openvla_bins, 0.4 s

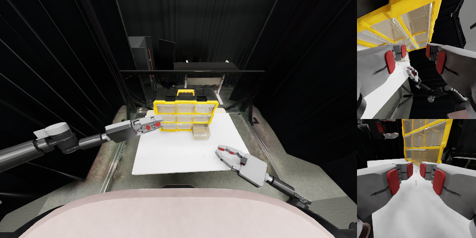R 262 202 671, -78 -42 47, 63 -58 52, 25. L -103 13 591, 89 -27 36, 21 -45 -87, 61. Base. Camera 689, 0 -66 -75

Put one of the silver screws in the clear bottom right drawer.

127 130 130 128 128 128 57 128 130 130 128 128 128 145 128 128 128
